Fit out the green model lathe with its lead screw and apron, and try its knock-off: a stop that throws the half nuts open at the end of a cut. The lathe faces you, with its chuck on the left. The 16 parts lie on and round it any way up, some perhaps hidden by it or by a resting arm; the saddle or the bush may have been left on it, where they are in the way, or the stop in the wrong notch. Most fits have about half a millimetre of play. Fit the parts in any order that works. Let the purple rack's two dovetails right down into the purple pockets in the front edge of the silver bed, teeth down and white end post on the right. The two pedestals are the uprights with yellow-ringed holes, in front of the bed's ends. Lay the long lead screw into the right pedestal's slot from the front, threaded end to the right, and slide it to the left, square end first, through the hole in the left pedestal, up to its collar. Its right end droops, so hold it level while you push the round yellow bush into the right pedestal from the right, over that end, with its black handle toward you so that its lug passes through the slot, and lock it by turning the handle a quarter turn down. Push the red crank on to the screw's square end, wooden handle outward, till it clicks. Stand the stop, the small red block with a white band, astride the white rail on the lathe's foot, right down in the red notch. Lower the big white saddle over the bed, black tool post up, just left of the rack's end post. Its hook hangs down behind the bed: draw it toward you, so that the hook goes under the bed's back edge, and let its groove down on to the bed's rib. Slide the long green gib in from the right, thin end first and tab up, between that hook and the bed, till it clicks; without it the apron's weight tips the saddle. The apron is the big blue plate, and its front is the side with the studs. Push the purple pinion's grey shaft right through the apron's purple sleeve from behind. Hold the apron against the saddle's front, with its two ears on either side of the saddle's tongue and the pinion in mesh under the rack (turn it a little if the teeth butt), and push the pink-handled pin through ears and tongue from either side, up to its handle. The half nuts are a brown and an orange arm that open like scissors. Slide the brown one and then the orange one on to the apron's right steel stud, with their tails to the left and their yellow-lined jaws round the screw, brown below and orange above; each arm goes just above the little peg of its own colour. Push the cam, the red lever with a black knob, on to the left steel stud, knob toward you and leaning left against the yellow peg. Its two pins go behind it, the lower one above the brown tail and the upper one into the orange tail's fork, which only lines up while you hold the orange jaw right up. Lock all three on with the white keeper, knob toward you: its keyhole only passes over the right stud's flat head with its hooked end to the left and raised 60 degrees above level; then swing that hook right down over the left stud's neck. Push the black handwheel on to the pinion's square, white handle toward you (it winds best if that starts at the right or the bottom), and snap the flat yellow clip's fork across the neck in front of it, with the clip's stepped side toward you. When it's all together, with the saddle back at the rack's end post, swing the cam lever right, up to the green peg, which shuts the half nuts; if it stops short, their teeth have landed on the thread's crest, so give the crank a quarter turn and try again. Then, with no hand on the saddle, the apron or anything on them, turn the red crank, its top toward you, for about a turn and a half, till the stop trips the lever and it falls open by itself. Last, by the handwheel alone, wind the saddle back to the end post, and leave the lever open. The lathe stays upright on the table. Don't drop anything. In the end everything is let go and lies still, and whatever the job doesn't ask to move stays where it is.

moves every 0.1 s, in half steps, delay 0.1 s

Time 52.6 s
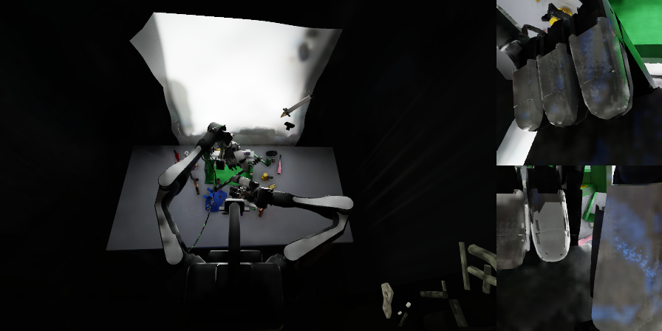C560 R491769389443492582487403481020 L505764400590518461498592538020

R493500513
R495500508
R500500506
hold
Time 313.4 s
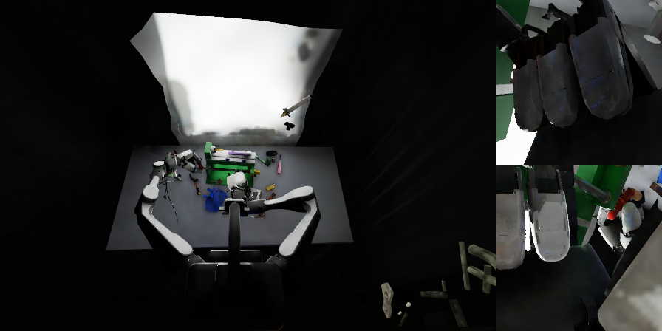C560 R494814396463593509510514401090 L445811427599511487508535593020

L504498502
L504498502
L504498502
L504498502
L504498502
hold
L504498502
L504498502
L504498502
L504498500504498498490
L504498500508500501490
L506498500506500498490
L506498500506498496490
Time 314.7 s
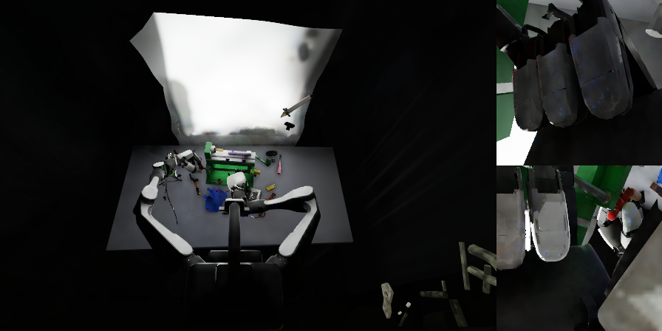C560 R494814396463593509510514401090 L445811427598513487508530595020

L508498503502498498490
L508496503
L508496503494500498490
L510496503488500497490
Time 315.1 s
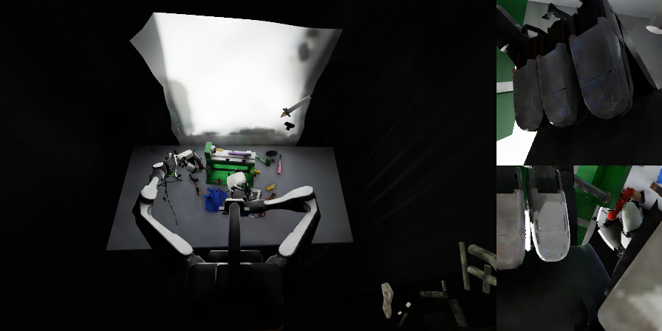C560 R494814396463593509510514401090 L445811427598513488507531595020

L510496503488500499490
L510496503490502499490
L512496503490500497490
L512498505490500497490
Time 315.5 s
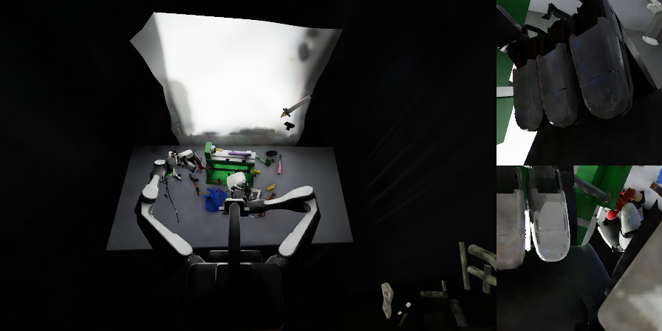C560 R494814396463593509510514401090 L445811427598513487507539592020

L512498503
L512500503502500496490
L512500503508498497490
L512500501510498495490
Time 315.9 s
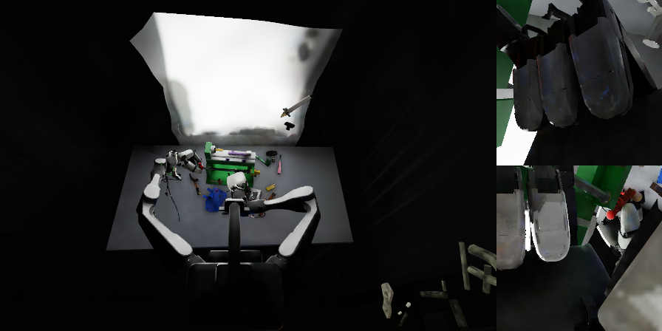C560 R494814396463593509510514401090 L445811427598513486508538592020

L512498499508498495490
L512498497508498495490
L512498499506498494490
L512498497502498494490
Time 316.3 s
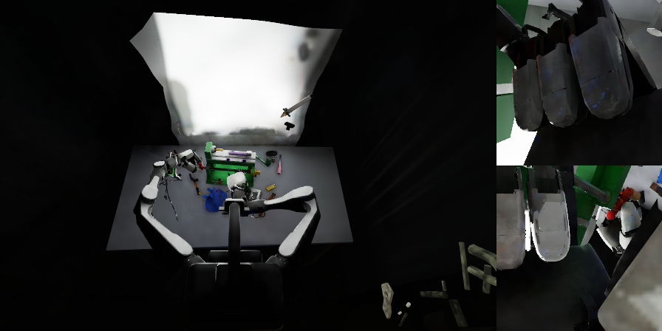C560 R494814396463593509510514401090 L445811427598514488508531595020

L514498499496500496490
L514498501492500497490
L514498501
L514496501
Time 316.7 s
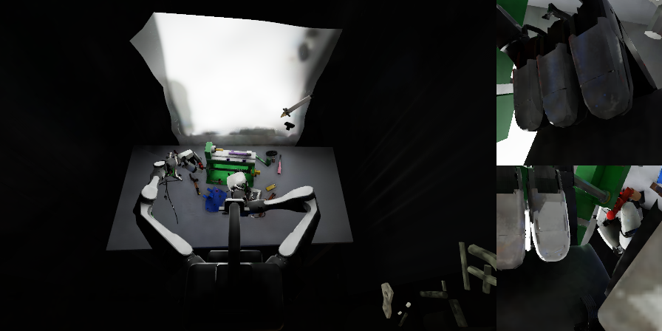C560 R494814396463593509510514401090 L445811427598514488507534594020

L514498501
L514498501
L514498501
L514498501
L514498499
L514498499
L514498501
L514498501
L514498501
L514498501
L514498501
R487478515500510500500 L510498499
R474456530500520500500 L506496498500500498490
R463444541502522502500 L504496500
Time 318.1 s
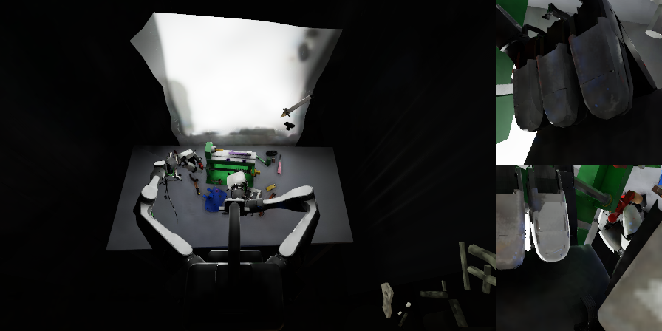C560 R492811398465593509504512401090 L445811427598514488507533594020

R453446536502526504500 L506496500
R449450530500530502500 L506496500
R458462521500522500500 L506496500
R449470514500524502500 L506496500
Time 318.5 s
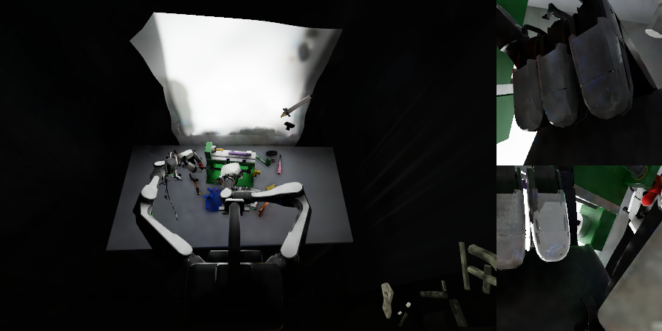C560 R483801404465592516488512402090 L445811427598514488507533594020

R443480508496532502500 L506496498
R434496501496538500500 L506496500
R422508492498536500500 L506498500
R430530476498534500500 L504498500
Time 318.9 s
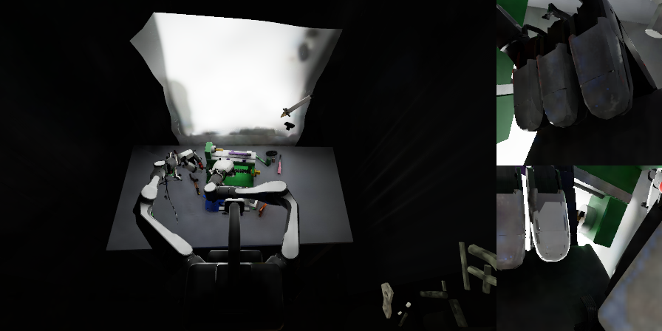C560 R473800405470593521465510407090 L445811427598514488507533594020

R442542469498528498500 L504498500
R456544468496524496500 L504498500
R470540472496520498500 L504498500
R478530476498514498500 L504498500
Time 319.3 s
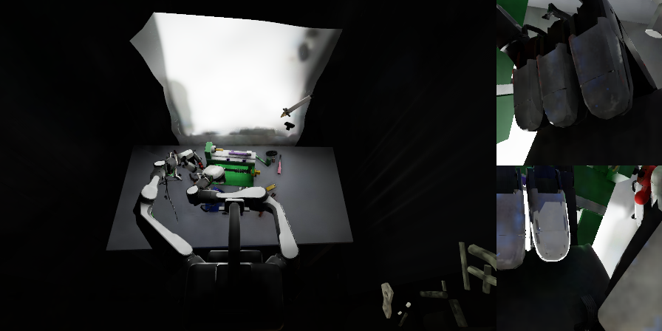C560 R463807399474593524450508414090 L445811427598514488507533594020

R485526481500510498500 L504498500
R489522483500508500500 L504498500
R493518485498508500500 L504498500
R495514490498506498500 L504498500
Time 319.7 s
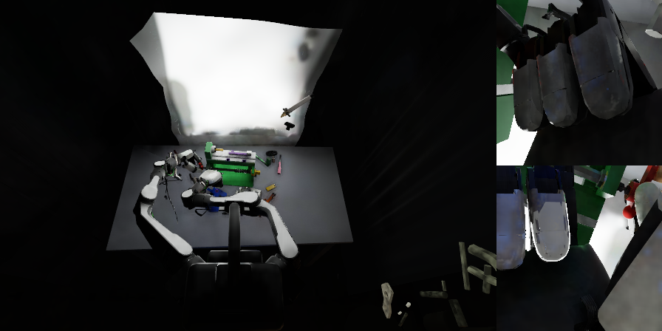C560 R461811397475594525445508417090 L445811427598514488507533594020

R493512491500506498500 L504498500
R495514490 L504498500
R495514490498504500500 L504498498
R497512492498504500500 L504498500
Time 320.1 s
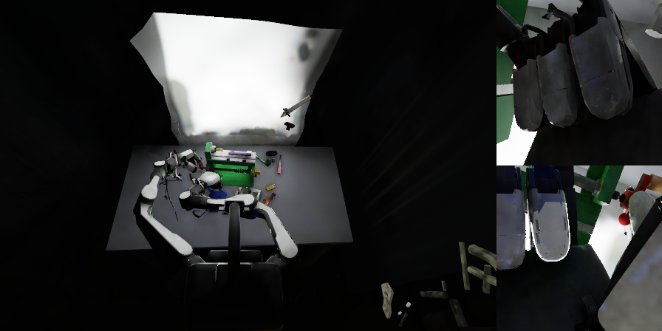C560 R460813395477594525443508418090 L445811427598514488507533594020

R496506496 L504498500
R498504496 L504498498
L504498500
L504498500
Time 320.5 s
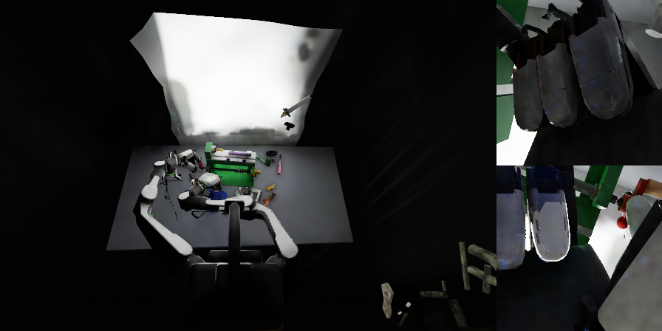C560 R460814394477594526442508419090 L445811427598514488507533594020

L504498500
L504498500
L504498500
L504498500
L504498500
L504498500
L504498498
L504498500
L504498500
L506498498516500497490
L506496498532500497490
L506498494533498493490
L505498492533500493490
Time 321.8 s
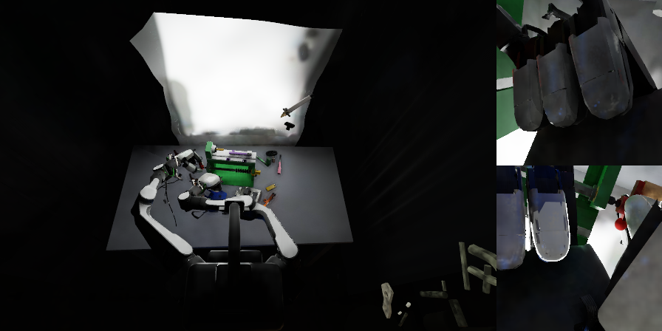C560 R460814394477594526442508419090 L445811428598516490507515599020

L505500492535500493490
L505502492537502495490
L505502492522504496490
L505502492508504499490
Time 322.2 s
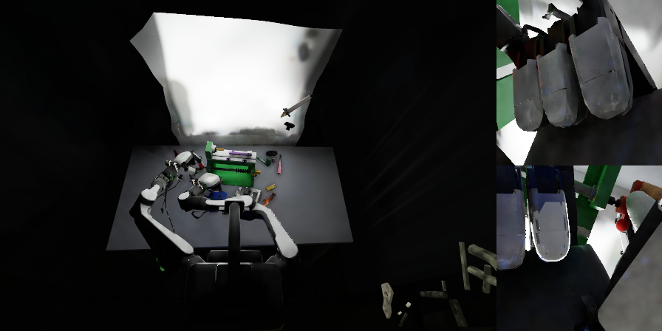C560 R460814394477594526442508419090 L445811428599514495506494600020

L499502492504506502490
L493502491502506502490
L494500494500504502490
L496500494498504504490
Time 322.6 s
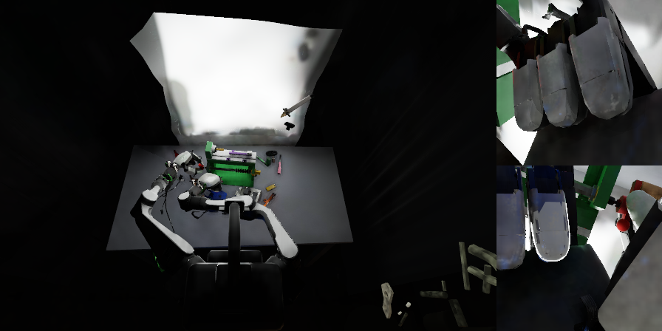C560 R460814394477594526442508419090 L445811428599513495506493600020

L496498494483504507490
L494496496469506510490
L492494497465506511490
L490494503467504511490
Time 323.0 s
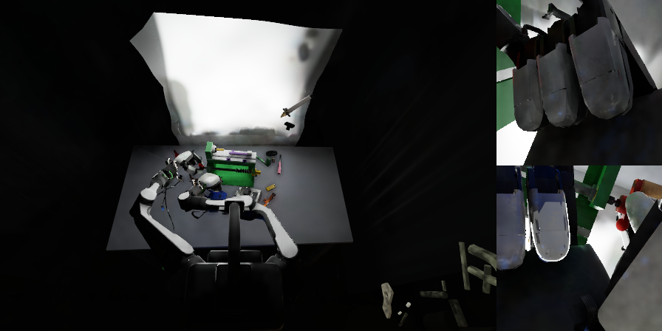C560 R460814394477594526442508419090 L446811427599514491507513599020

L490494505469502512490
L491496507469502510490
L492498505469502510490
L491498507469504510490
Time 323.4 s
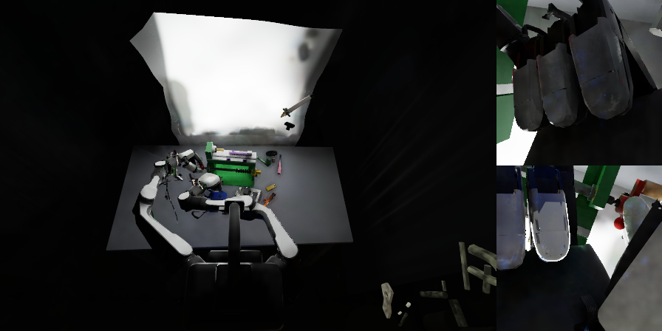C560 R460814394477594526442508419090 L446811427598515486507539592020

L491498507483502507490
L491498507
L492498505
L492498505
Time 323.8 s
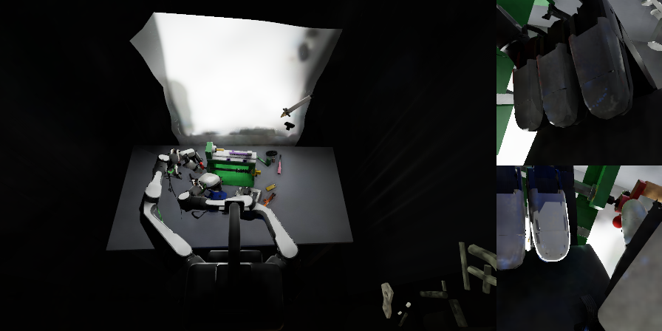C560 R460814394477594526442508419090 L446811427597517483508546589020

L490498505
L492498505
L492498505
L492500503
L492500503
L494498504
L494500504
L494500504
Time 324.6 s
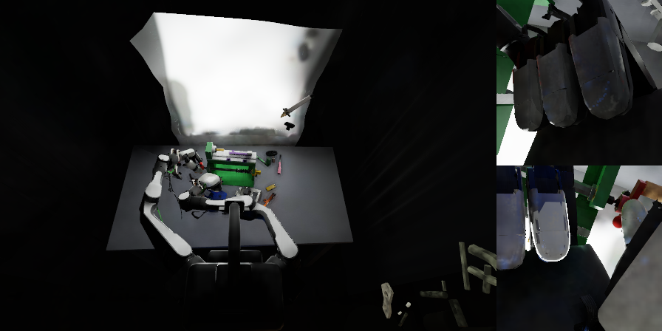C560 R460814394477594526442508419090 L446811427597516483508546589020

L494498504
L494498504
L496500502
L496500502
L496500502
hold
L502498500516500497490
L506496498532500497490
L504496496535494495490
L504496494535494493490
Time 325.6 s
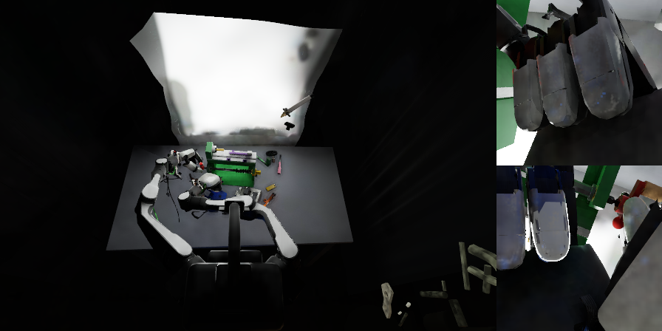C560 R460814394477594526442508419090 L446811428597520485509527596020

L507496492529498492490
L505498492525500492490
L503500492516504495490
L501500492506504498490
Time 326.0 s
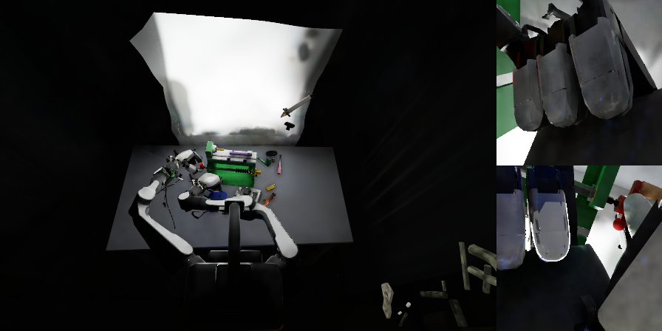C560 R460814394477594526442508419090 L446810428598518493506510599020

L494500494504506502490
L488500495
L484500495
L486500495502506502490
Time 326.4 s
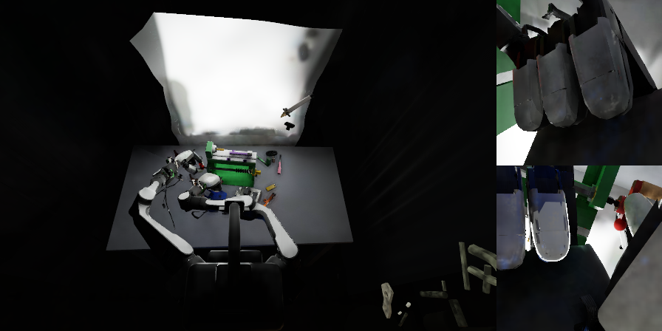C560 R460814394477594526442508419090 L445810428598516492506510599020

L490502495502506504490
L492502495504504504490
L492502493504504504490
L492504493502504504490
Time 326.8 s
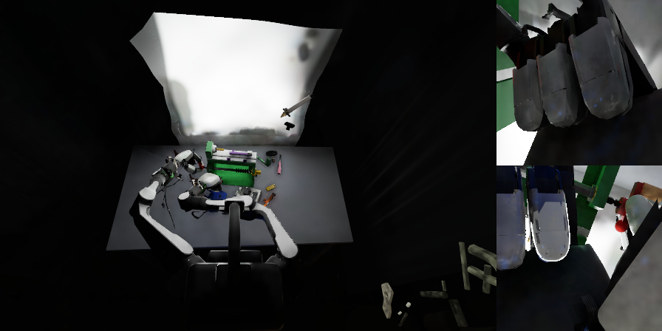C560 R460814394477594526442508419090 L445810429599515492506509599020

L493506491502504506490
L492510493500504506490
L494508494
L496506498
